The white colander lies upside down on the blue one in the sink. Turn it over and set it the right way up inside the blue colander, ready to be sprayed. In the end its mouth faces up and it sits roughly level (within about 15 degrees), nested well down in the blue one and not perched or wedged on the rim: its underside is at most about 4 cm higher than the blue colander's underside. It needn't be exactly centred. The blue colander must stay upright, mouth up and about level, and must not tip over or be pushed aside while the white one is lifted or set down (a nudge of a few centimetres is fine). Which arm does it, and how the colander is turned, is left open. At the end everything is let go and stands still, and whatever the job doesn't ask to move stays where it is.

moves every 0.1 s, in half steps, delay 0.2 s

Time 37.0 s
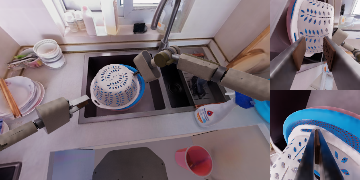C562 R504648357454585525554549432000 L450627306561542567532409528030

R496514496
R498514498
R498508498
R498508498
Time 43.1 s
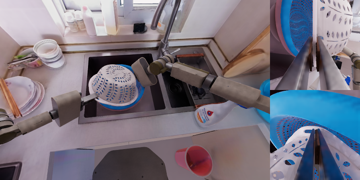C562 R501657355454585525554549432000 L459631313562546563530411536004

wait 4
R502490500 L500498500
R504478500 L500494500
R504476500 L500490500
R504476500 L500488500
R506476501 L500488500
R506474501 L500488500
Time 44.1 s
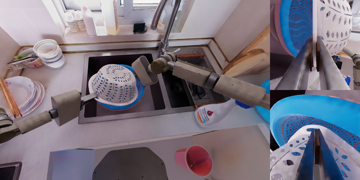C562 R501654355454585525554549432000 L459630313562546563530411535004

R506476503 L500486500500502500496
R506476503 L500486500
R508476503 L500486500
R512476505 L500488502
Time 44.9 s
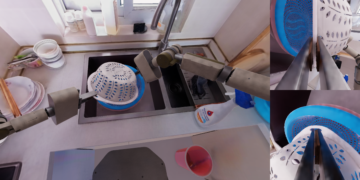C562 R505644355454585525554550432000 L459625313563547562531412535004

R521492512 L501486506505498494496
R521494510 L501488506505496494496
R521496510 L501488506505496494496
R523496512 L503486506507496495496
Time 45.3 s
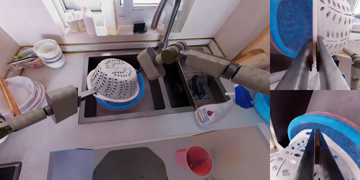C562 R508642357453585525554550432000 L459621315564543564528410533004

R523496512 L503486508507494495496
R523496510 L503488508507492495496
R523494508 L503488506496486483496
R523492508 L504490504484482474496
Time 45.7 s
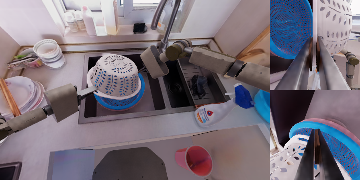C562 R513641359453585525554550432000 L460617316565536567523407528004

R523490506 L502490504483484472496
R522488502 L504488504483486472496
R522486500 L502488504485488472496
R520486498 L502488504483488472496
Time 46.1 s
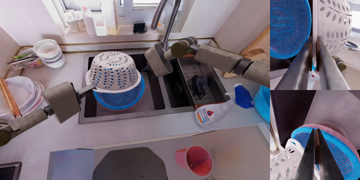C562 R518640361454585525554549432000 L459616318563531571502408539004

R518486498 L502492502470484461496
R517486496 L500498500455480447496
R512490497 L500500500462484456496
R510490497 L500500500466484460496
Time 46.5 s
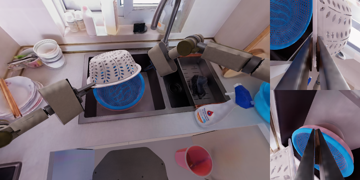C562 R521637360453585525554550432000 L460614319562528573471421555004

R509490495 L500500500464484460496
R510490497 L500500500468486463496
R508492497 L500500500473488469496
R506494497 L500500500475490471496
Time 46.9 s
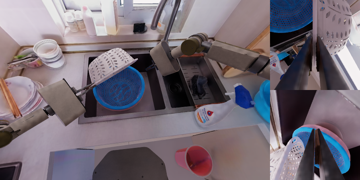C562 R523635359453585525554550432000 L460614319562528573443452567004

R506494497 L500500500477490472496
R506494499 L500498500480490476496
R506494499 L500500500480490478496
R506494499 L500500500482492480496
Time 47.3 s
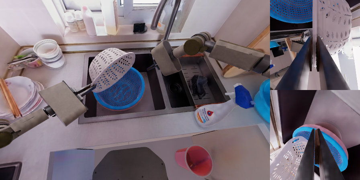C562 R525633359453585525554550432000 L460614319563528573430480568004

R506496499 L500500500484494480496
R504498498 L500500500489496487496
R502496498 L500500500491496489496
R502496498 L500498500487494487496
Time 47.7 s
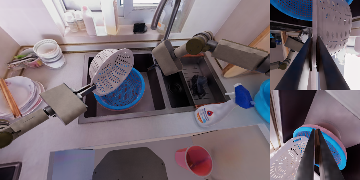C562 R526632358453585525554550432000 L460614318563528573424499566004

R504496500 L500500500487494487496
R504496500 L500500500487494485496
R504496498 L500500500487494485496
R504496498 L500500500487496487496
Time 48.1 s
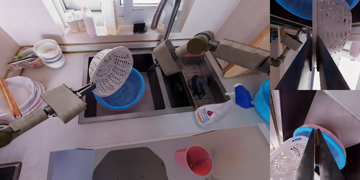C562 R526632358453585525554550432000 L460614319562528573422513561004

R502498498 L502500500489496487496
R502498498 L500498500489494487496
R504496498 L500500498487494487496
R504496498 L500500500487494485496
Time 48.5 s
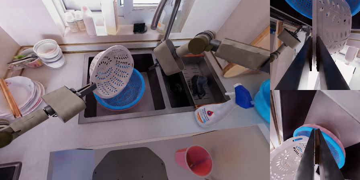C562 R527631358453585525554550432000 L460614319563528573422527557004

R504498500 L500500500491496489496
L500500500469488465496
L500500500444476436496
L500500500439472430496
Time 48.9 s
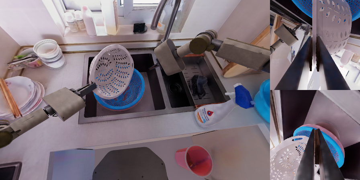C562 R527631357453585525554550432000 L460614318563528573424544548004

L500500500437472427496
L500500500439474428496
L500500500439472430496
L500500500466484462496
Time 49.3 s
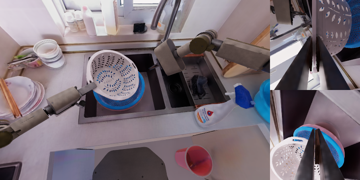C562 R527631357453585525554550432000 L460614318562528573458591502004

L500500498493498491496
hold
hold
hold
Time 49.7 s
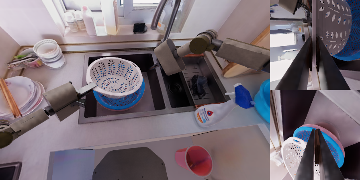C562 R527631357453585525554550432000 L460614318562528573482596479004

hold
hold
hold
R500500500500500500540 L502510500
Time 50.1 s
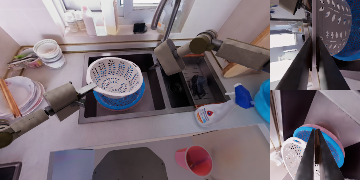C562 R527631357453585525554550432000 L460614318563528573481596479004

R500500500500500500540 L506520501
R500500500500500500540 L506522501
R500500500500500500540 L508520499500498500496
R500500500500500500532 L506516499
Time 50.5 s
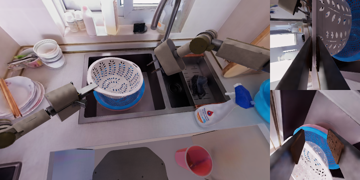C562 R527631357453585525554550432047 L461616318563527573482596480004

R500498500500500500510 L506516499
L504512500
L502512500
L502512498
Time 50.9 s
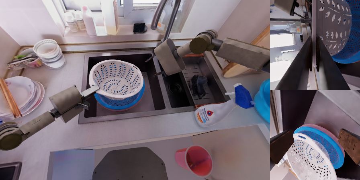C562 R528630357453585525554550432084 L462620318562528574482596479004

L502512500500498500496
L502510500
L500510498
L500508500
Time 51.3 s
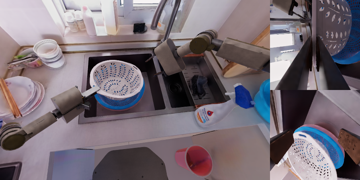C562 R528630357453585525554550432084 L462621318561527574482596480004

L500508500
L500506500
L500506500
L502506500500498500496
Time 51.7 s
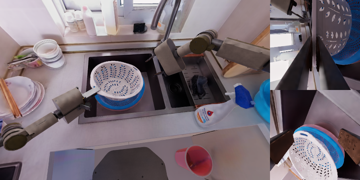C562 R528630357453585525554550432084 L462623318561527574482596479004

L502504500
L500506498
L500506500
L500504500
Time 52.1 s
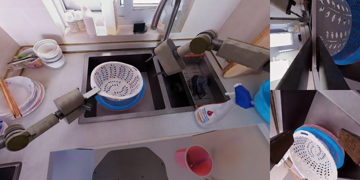C562 R528630357453585525554549432084 L462624318561527575482596479004

L500504500
L500504500
L500506500
L502506500
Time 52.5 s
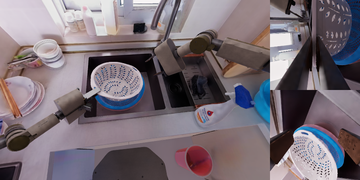C562 R528630357453585525554549432084 L462625318561527575482596479004

L502504500
hold
hold
hold
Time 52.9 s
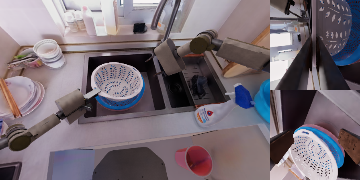C562 R528630357453585525554550432084 L462626318561527575482596479004

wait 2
L500508500496500504540
L502514500493504507540
L504514502491506507540
L501512506491504507532
L504514504491504507519
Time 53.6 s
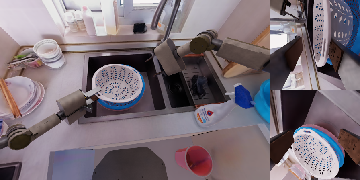C562 R528630357453585525554550432084 L463629318561532572478595476050

L504514504491506505500
L504514504493506507500
L503514506493504507500
L505516507491504507500
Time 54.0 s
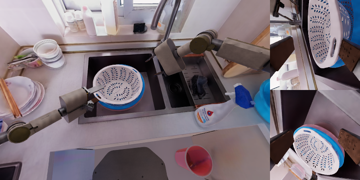C562 R528630357453585525554550432084 L463632319562540568473592471075

L507516507493504509500
L496508496497500508500
L485502484
L489500489
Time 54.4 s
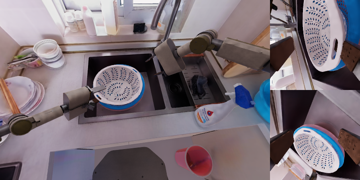C562 R528630357453585525554550432084 L464636320563546563468589467075

L489496489
L486490483
L482490480
L487494487
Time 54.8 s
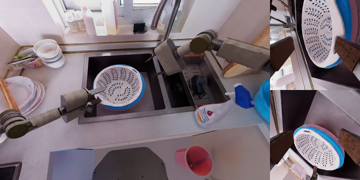C562 R528630357453585525554550432084 L462635317562547563467588467075

L489490489
L489482487
L487478487500500500500
L489480489
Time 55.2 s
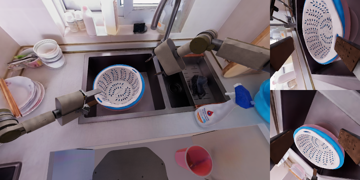C562 R528630357453585525554550432084 L459633314562547563467588467075

L491478491500502500500
L495474493
L494472495
L494472497500502500500
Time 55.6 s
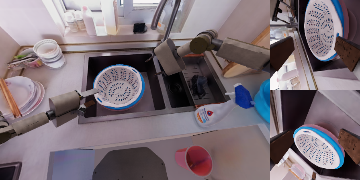C562 R528630357453585525554550432084 L458628311562547563466588467075

L496484500
hold
hold
hold
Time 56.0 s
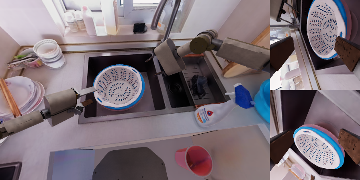C562 R528630357453585525554550432084 L457624311563547562466588468075

hold
hold
hold
hold
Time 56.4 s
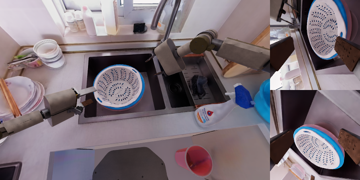C562 R528630357453585525554550432084 L457624311563547562466588468075

hold
hold
hold
hold
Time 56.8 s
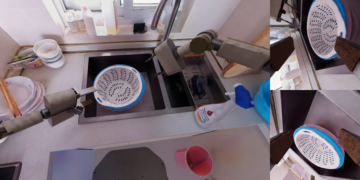C562 R528630357453585525554550432084 L457624311563547562466588468075

hold
hold
hold
hold
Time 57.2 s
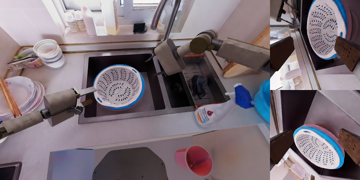C562 R528630357453585525554550432084 L457624311563547562466588468075

done
